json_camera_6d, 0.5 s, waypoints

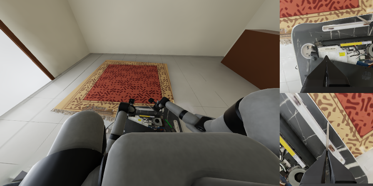R 153 174 817, -23 51 83, 64 -56 53, 5. L -76 182 701, 8 38 92, 98 14 -14, 0. Base. Camera 736, 0 -70 -72
{"right": {"position": [0.153, 0.174, 0.817], "rotation": [-0.734, -0.650, 0.194, 0.637, -0.563, 0.526], "gripper": 0.005}, "left": {"position": [-0.076, 0.182, 0.701], "rotation": [0.180, -0.914, 0.364, 0.981, 0.138, -0.138], "gripper": 0.000}, "base": [0.000, 0.000, 0.000]}

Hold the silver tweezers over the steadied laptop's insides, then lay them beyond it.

{"right": {"position": [0.152, 0.181, 0.826], "rotation": [-0.734, -0.650, 0.194, 0.637, -0.563, 0.526], "gripper": 0.000}, "left": {"position": [-0.076, 0.182, 0.700], "rotation": [0.180, -0.913, 0.366, 0.981, 0.137, -0.140], "gripper": 0.000}, "base": [0.000, 0.000, 0.000]}
